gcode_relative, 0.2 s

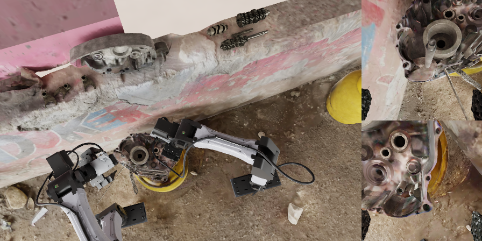R 222 13 153, 14 15 -98, 78 -62 1, 93. L 205 275 204, 39 -46 -80, -91 -34 -25, 93. Camera -10 44 1120, 32 -8 -95, -25 -97 0

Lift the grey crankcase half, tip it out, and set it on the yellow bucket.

T1 G91 G1 X0.0 Y0.0 Z0.0 A0.0 B0.2 C0.0 S94.0
T2 G91 G1 X0.4 Y-0.4 Z0.0 A-0.2 B-0.1 C0.0 S94.0
